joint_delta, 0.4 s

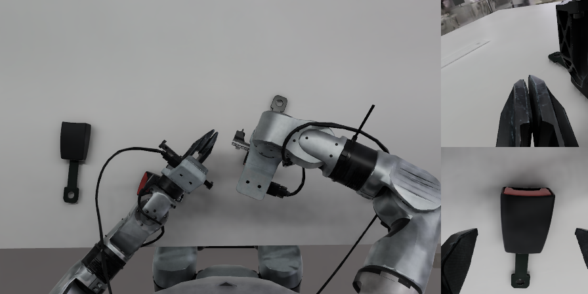R joints -63 -41 66 -5 -21 -6 83, 241 -71 55, -4 2 -100, 38 93 0, 81. L joints -2 37 -39 -11 -6 -9 5, 271 22 77, 78 -62 -9, -62 -74 -27, 0. Camera 167 1 721, 13 1 -99, -1 -100 -1

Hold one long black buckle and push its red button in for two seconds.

R479509581547500498419501
